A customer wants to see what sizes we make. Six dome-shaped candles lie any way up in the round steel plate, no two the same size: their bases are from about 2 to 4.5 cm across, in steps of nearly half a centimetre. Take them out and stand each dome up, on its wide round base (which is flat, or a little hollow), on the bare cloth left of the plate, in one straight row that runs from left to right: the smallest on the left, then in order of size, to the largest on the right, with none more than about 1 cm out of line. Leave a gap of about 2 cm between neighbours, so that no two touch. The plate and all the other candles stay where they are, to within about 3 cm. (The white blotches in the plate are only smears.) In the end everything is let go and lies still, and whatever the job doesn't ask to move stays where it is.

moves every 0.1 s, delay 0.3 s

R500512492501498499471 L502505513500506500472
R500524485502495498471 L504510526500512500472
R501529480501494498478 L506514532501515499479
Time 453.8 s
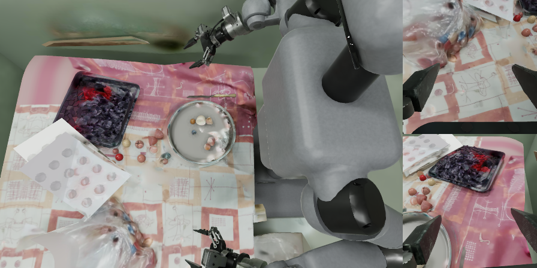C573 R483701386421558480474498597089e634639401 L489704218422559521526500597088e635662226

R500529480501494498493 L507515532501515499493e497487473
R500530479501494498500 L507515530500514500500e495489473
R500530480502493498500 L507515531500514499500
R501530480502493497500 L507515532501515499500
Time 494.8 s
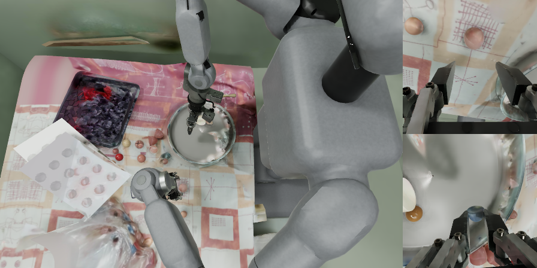C573 R488745322481589459483456412021e487596392 L480740265520598505477499597052e508640188

R504494490501488513490e495508492 L500497504504507502500
R504494490501488513490e496511495 L501494509508514503500
R502494490500490514490 L502492511510516503500
R503495490501489514490 L501490515511515504500
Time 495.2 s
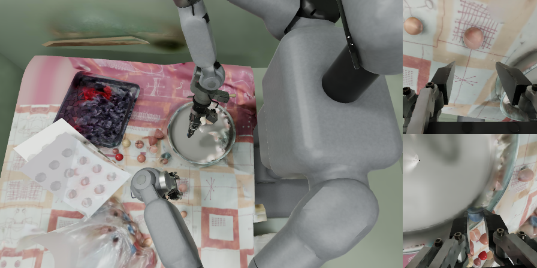C573 R487742318471584454509454411021e484597387 L480740266520598507479498598052e508639187

R503495491501491513490 L501486520511515504500
R499494492501492514490e516530537 L502483525510516503500
R500495493502492515490e513529527 L502481528509515503500
R500496493502492515490 L501480530509514504500
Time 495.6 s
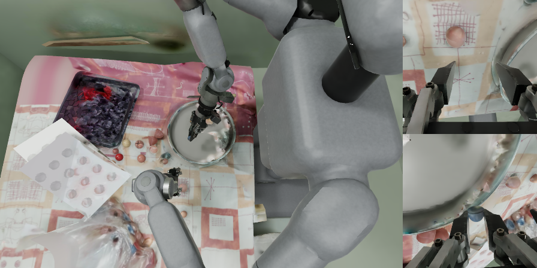C573 R488739313462577449535461415021e485604391 L480737272517597517502483598052e509637185

R502497494502492514490 L502480529509514504500
R502498495503492515490e503522504 L502481524507514504500e471438519
R501500497504493515490e504523504 L502482522507515504500e475440523
R501501499504493515490 L501483522508516504500
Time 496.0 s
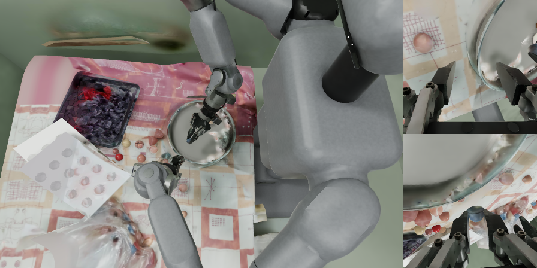C573 R487736309452568444554473420021e489614400 L481729286518594528523468592052e505630188

R500500499504493515490 L501487518509516504500
R502502499505493515490e510524509 L501491516509516504500e490471519
R502502499505494515490e514526514 L503505513507513503500e489486518
R499502503504497512490 L503515511504509502500
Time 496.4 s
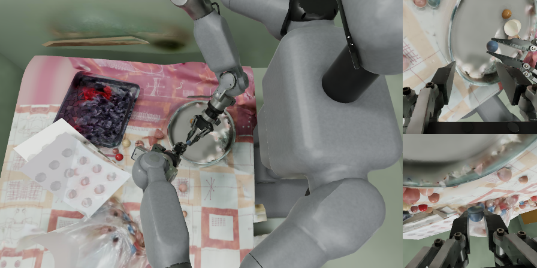C573 R486734307443558441568491427021e490623400 L483721297520591537545458579052e496610196

R500501500504497510490 L505518508503506501500
R499501500502498505490 L504515507503503501500
L503512505502502500500e491491518
L503510504e489483523
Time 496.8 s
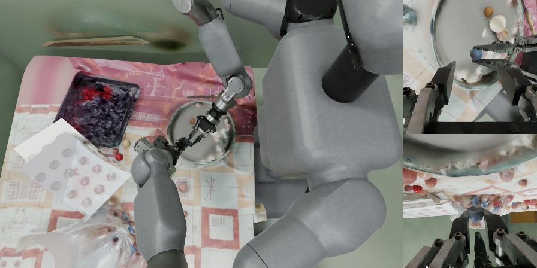C573 R487734306438549439574510433021e492631402 L484723304523588542559453565052e492605202

R499500502 L499509499
R499500502e503501504 L499507499500501501500
Re503502504 L501506502e494490515
R498500501 L502507502e493487520
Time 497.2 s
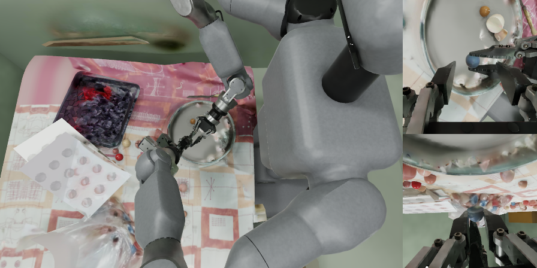C573 R487734306438548438574512434021e492632401 L486727306524587544562451562052e489603208

L500506500499502500500
L499505499
L499503500
L500502499e498495506
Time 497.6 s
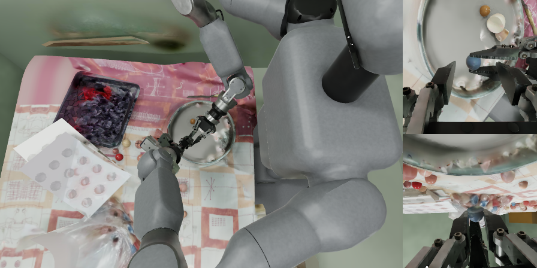C573 R487734306438548439574513434021e493632402 L487730308525586544563451561052e487601213

Le499495505
L498501499
hold
hold
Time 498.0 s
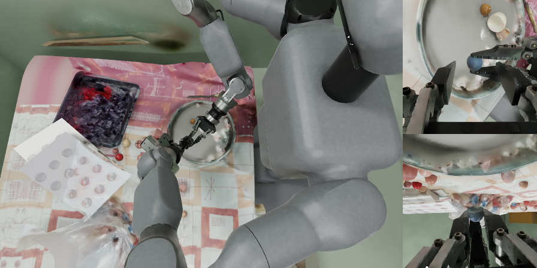C573 R487734306438548439574513434021e493632402 L487731308525586544563451560052e486600215

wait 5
L501502500
L502504501
L503505502
L502505502e497496509
L501503501e498494508
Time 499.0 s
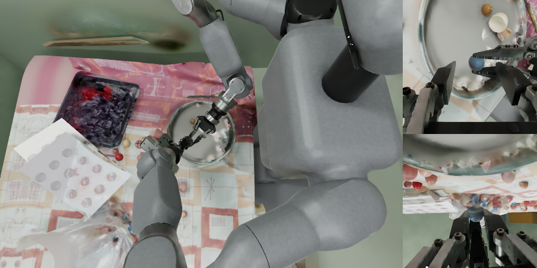C573 R487734306437548439574513434021e493632402 L486731308525586544563451561052e486600216

hold
hold
hold
L499499500501500501460
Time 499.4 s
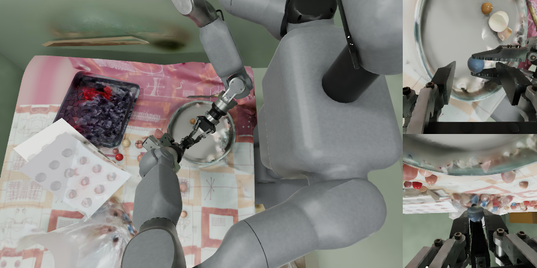C573 R487734306437548439574513434021e493632402 L487733308525586543563451560052e485600218

L500499500501500501460
L501499499500500500460
L501500499500500500477
L500500499500500500481
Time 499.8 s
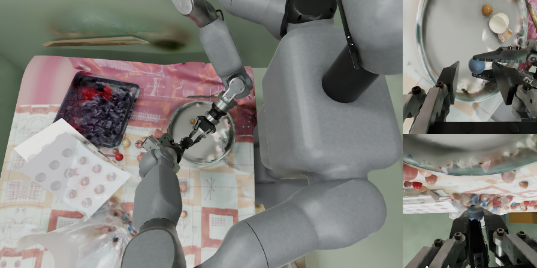C573 R487734306437548439574513434021e493632402 L487733308524586544563451560033e485600218

L501500499500500500481
L501500499500500500481
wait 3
R500500500500500500526
R500500500500500500526
R500500500500501500523
R500500500500501500509
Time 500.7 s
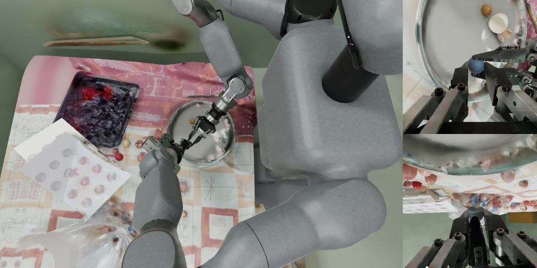C573 R487734306438548438574513434022e493632402 L487732308524586545563451560020e485599217

hold
hold
hold
hold
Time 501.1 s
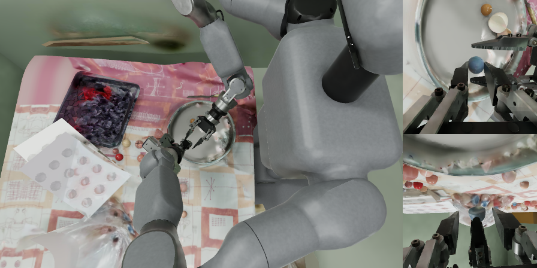C573 R487734306437548439574513434046e493632402 L487732308524586545563451560020e485599217

R509494508501502498500
R517487516502504495500
R521488521503507491500 L496494486495500502490
R519491521504510490500 L493488473491501505490
R512494511502506494500 L495490482495501504490
R510500509501506493500e507498510 L501500481497501502490
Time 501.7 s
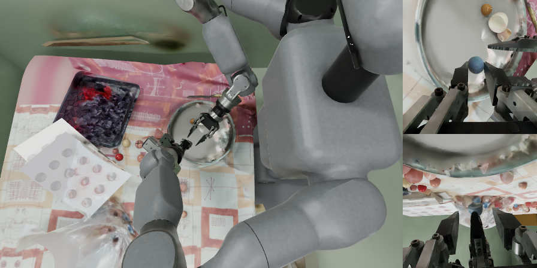C573 R491732311437553443571511431046e494631405 L487732307524587543563452561020e485599217

R509508515503510489500e507499509 L501508471495501502490e504489499
R514510518504511488500 L499509465495500502490e505488497
R516511518503511488500 L499508465496500502490
R518513522503511488500 L500509465496500502490
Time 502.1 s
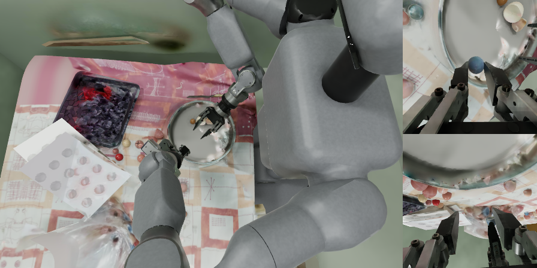C573 R496732318438563454563506423046e497628409 L485730297520591535567461564020e488593215

R517512521503510490500 L500508466497500502490
R517513522503510490500 L499508466497500502490
R517514522503510489500 L499508465497500501490e506494493
R517513522503510488500 L500508467497500501490e505494494
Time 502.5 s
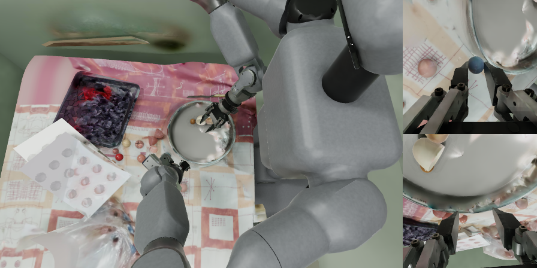C573 R503737327444576467551501414046e499629412 L484734283517594529568468566020e490589212

R515512521504511488500 L498509465497500502490
R510510517504512489500 L499509465497500502490
R506508511503512489500 L500508465
R501511505503511489500e492495493 L499508467498500501490
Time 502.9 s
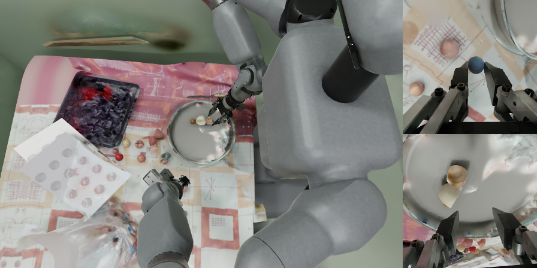C573 R511744337454587480537499407046e502628415 L484737268514596525569473567020e493588208

R494514502504511489500e486496486 L497509465497500502490
R490507497502506495500 L497509466497500502490
R489500495 L498509465497499501490
R497499498 L498509465497500502490
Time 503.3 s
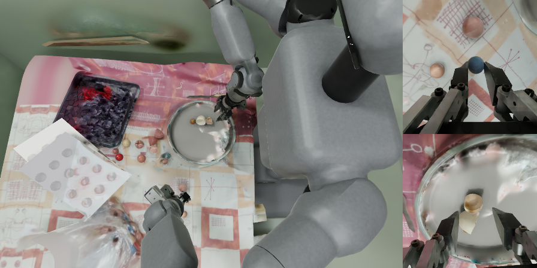C573 R516750343470595494519500402046e502627415 L483741254512597521571477567020e496588203

R498500499e492494492 L497509465497500502490
R498500499e490494491 L498509465497500502490
R498499500 L497509465496500502490
L499510466495500502490e509507486
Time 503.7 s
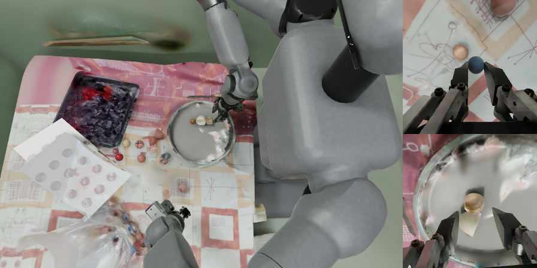C573 R514751342472596496516500401046e500627413 L483745240510598516571482568020e498588199

L498511467495500503490e509509484
L500508481
L499510486498500502490
L498514484497500502490
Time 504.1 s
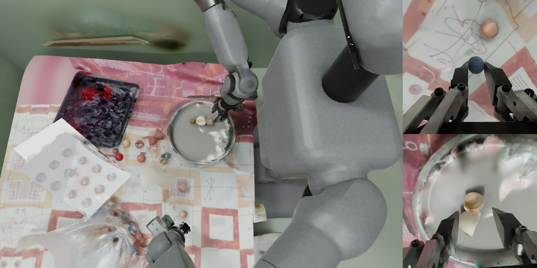C573 R514751342472596496516500401046e498626411 L482748225506599510572489568020e501590195

L501515483496500502490
Re496498496 L500509491
Re496498495 L501509498499500500490
L500512499499500501490
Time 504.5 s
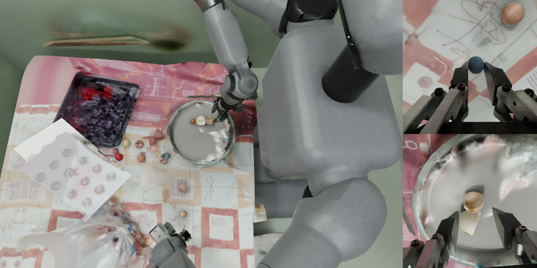C573 R514750342471596496516500401046e498626411 L481753218503600505573494568020e502593193

L500512501499500501490
L500509502
L498507502499500501490
L498507501
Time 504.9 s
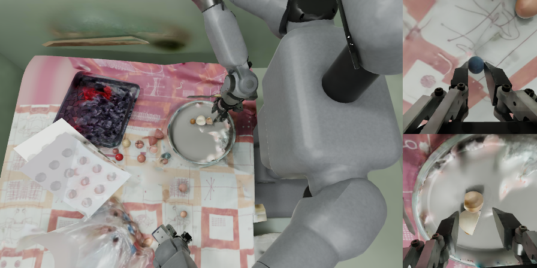C573 R513750342471596496516500401046e497625410 L481757216502600503573497569020e500596193

L500507503
L499506502499501500490
L499506502
L499504502e502505496
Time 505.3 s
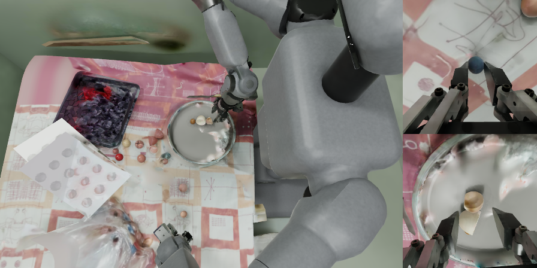C573 R513750342471596496516500401046e497625410 L481760215501600501573498569020e499598194

L500502501e504504495
L499500502
L499500502
hold
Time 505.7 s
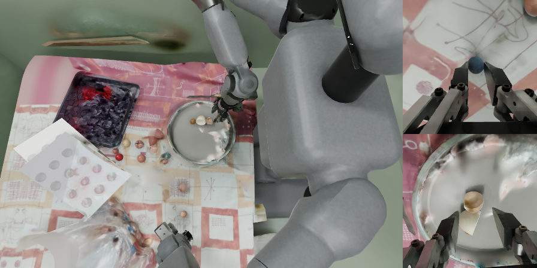C573 R513750342471596496516500401046e497625410 L481762215501600500573499568020e499600194

hold
L499500502
hold
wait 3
R498508500 L500500500500500501514
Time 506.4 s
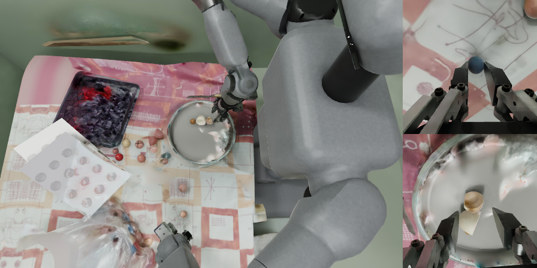C573 R513750342471596496516500401046e497625410 L481762216501600500573499568020e499600193

R496515500500499499500 L500500500500500501514
R496518501 L501486501500500500512
R496515500 L501474501
R498513500500499499500 L500472500
R499507500e494499493 L502484500
R498506500e493499491 L502487499
